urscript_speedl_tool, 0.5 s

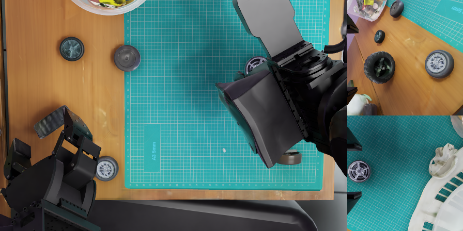R 139 663 -13, -8 99 15, 87 0 50, 58. L -154 628 -91, -23 75 62, -81 21 -55, 77. Camera 712, 2 99 -12, 100 -2 0

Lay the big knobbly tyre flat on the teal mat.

speedl(in_tool([0.000, 0.000, 0.000, 0.00, 0.00, 0.00]), a=5) # right
rq_move(113) # right
speedl(in_tool([0.027, 0.010, 0.033, -0.02, -0.01, -0.02]), a=5) # left
rq_move(69) # left
